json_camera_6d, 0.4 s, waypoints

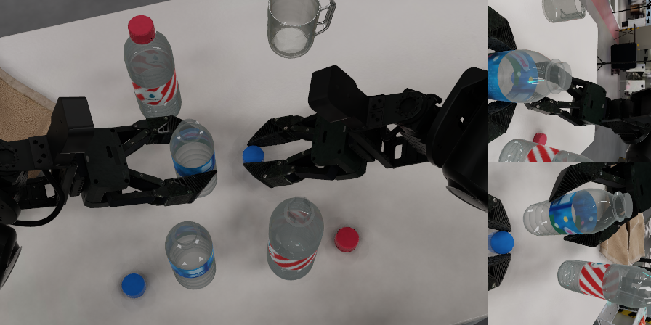R 12 -9 872, -77 12 63, 19 -90 40, 30. L -48 -9 824, 88 -11 46, 32 86 -39, 53. Camera 824, 0 -41 -91
{"right": {"position": [0.012, -0.009, 0.872], "rotation": [-0.608, -0.428, -0.669, 0.189, -0.896, 0.401], "gripper": 0.030}, "left": {"position": [-0.048, -0.009, 0.824], "rotation": [0.357, -0.489, -0.796, 0.317, 0.865, -0.390], "gripper": 0.053}}

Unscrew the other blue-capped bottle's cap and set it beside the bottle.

{"right": {"position": [0.012, -0.002, 0.885], "rotation": [-0.601, -0.456, -0.656, 0.237, -0.886, 0.399], "gripper": 0.019}, "left": {"position": [-0.048, -0.009, 0.824], "rotation": [0.357, -0.489, -0.796, 0.317, 0.865, -0.390], "gripper": 0.044}}
